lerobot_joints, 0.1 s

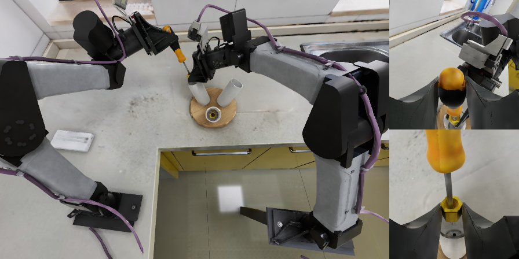R joints 30 133 111 -17 -48 -19, 443 82 126, 8 90 -42, 97 -17 -18, 24. L joints -3 109 64 59 52 -33, 477 136 255, 55 -82 15, -80 -46 38, 32. Camera 47 9 555, 40 8 -91, 10 -99 -5
{"right_j1.pos": 30.0, "right_j2.pos": 132.6, "right_j3.pos": 110.7, "right_j4.pos": -17.1, "right_j5.pos": -48.0, "right_j6.pos": -19.2, "right_grip.pos": 28, "left_j1.pos": -3.0, "left_j2.pos": 108.9, "left_j3.pos": 64.1, "left_j4.pos": 58.6, "left_j5.pos": 52.3, "left_j6.pos": -33.4, "left_grip.pos": 37}

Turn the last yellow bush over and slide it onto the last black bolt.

{"right_j1.pos": 30.0, "right_j2.pos": 132.6, "right_j3.pos": 110.7, "right_j4.pos": -17.1, "right_j5.pos": -48.0, "right_j6.pos": -19.2, "right_grip.pos": 0, "left_j1.pos": -3.5, "left_j2.pos": 109.6, "left_j3.pos": 63.2, "left_j4.pos": 60.1, "left_j5.pos": 51.8, "left_j6.pos": -33.3, "left_grip.pos": 0}
